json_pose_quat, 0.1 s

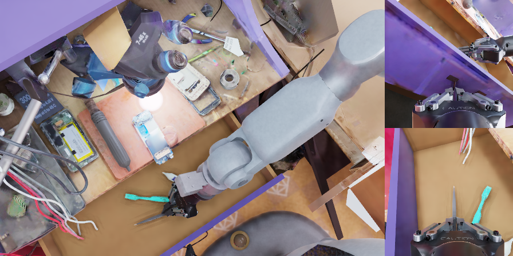R 319 145 -79, 4 59 -81, 97 -22 -11, 6. L 212 139 -78, 78 -42 -46, -1 -74 67, 6. Camera 226 121 1025, 21 -14 -97, -55 -83 0
{"right": {"position": [0.319, 0.145, -0.079], "rotation": [0.232, -0.753, -0.579, -0.208], "gripper": 0.006}, "left": {"position": [0.212, 0.139, -0.078], "rotation": [0.324, 0.840, 0.154, 0.408], "gripper": 0.006}}

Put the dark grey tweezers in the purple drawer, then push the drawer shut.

{"right": {"position": [0.319, 0.150, -0.092], "rotation": [0.234, -0.749, -0.585, -0.205], "gripper": 0.000}, "left": {"position": [0.213, 0.139, -0.078], "gripper": 0.000}}
